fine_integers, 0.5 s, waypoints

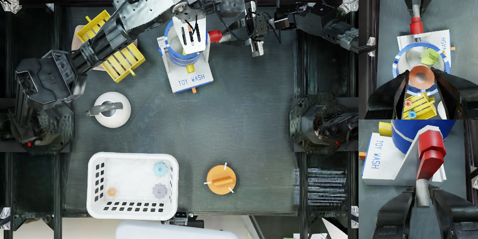R 269 -131 107, -10 86 -50, 95 24 22, 17. L 239 -23 268, 12 -23 -97, -98 -20 -8, 31. Camera 8 16 870, 1 -1 -100, 0 -100 1
26879,-13144,10732,-12801,-18665,-9880,1665,23896,-2260,26829,23267,-19229,3681,3061

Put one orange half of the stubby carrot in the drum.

26706,-13041,10638,-12784,-18720,-9771,0,24096,-2152,24174,23298,-19084,3665,0
